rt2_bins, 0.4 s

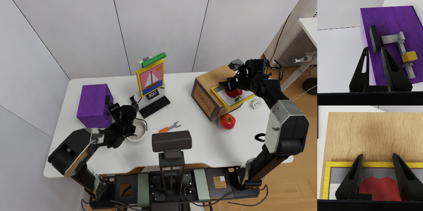R 420 -288 188, 68 31 -67, 42 -91 1, 49. L 350 270 140, 83 52 -21, -18 -11 -98, 23. Camera -85 49 829, 52 -1 -86, -5 -100 -2

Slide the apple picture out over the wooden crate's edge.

0 128 128 128 128 128 128 122 128 128 129 128 128 128 198
